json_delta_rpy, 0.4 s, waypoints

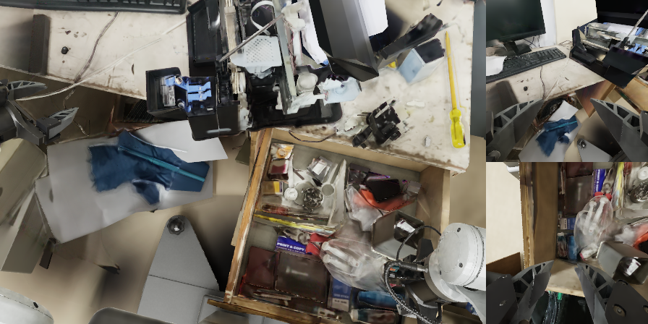R 182 -305 28, -17 4 -99, 99 2 -17, 41. L 362 406 117, 75 -31 -58, -38 -92 0, 79. Camera 113 -19 786, 30 8 -95, 24 -97 0

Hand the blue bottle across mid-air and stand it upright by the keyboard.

{"right": {"position": {"x": -2.5, "y": -24.2, "z": -135.5}, "rotation": {"roll": -5.2, "pitch": 1.7, "yaw": 1.1}}}
